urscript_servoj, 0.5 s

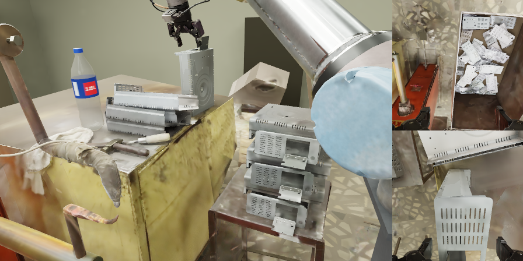R joints 41 -31 31 -103 -107 53, 629 -912 280, -9 -36 -93, 97 -24 0, 88. L joints 73 -126 112 -103 -82 -14, 375 313 530, 48 0 -88, 0 100 0, 88. Camera 217 170 392, 32 -86 -39, -94 -33 -4
servoj([0.7080, -0.5430, 0.5358, -1.7943, -1.8734, 0.9206]) # right
rq_move(0) # right
servoj([1.2759, -2.1947, 1.9552, -1.7959, -1.4323, -0.2508]) # left
rq_move(0) # left

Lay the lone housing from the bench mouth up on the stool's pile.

servoj([0.7063, -0.5380, 0.5424, -1.8047, -1.8724, 0.9188]) # right
